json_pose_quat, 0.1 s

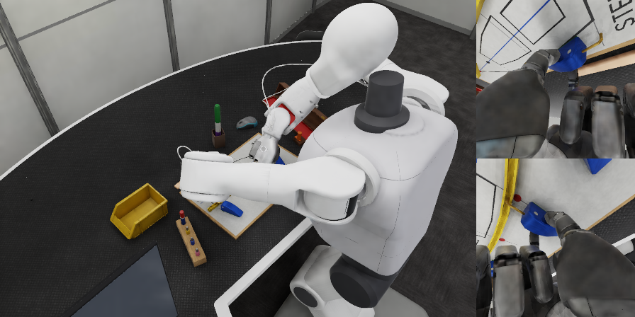R 363 -20 35, 10 0 -99, -4 -100 -1, 24, tips -51 -80 195, -48 -112 195, -28 -79 95, -8 -80 88, 11 -87 81. L 518 144 34, 2 -13 -99, 99 16 0, 23, tips -47 83 189, -48 117 191, -26 85 90, -5 87 85, 13 92 75. Camera -201 729 1111, 47 -50 -73, -73 -68 0
{"right": {"position": [0.363, -0.020, 0.035], "rotation": [0.002, -0.998, 0.021, -0.052], "gripper": 0.024, "thumb": [-0.051, -0.080, 0.195], "index": [-0.048, -0.112, 0.195], "middle": [-0.028, -0.079, 0.095], "ring": [-0.008, -0.080, 0.088], "little": [0.011, -0.087, 0.081]}, "left": {"position": [0.518, 0.144, 0.034], "rotation": [0.051, 0.648, 0.759, -0.043], "gripper": 0.023, "thumb": [-0.047, 0.083, 0.189], "index": [-0.048, 0.117, 0.191], "middle": [-0.026, 0.085, 0.090], "ring": [-0.005, 0.087, 0.085], "little": [0.013, 0.092, 0.075]}}

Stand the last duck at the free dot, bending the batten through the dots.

{"right": {"position": [0.353, -0.022, 0.036], "gripper": 0.011}, "left": {"position": [0.518, 0.143, 0.034], "rotation": [0.051, 0.648, 0.759, -0.044], "gripper": 0.012}}
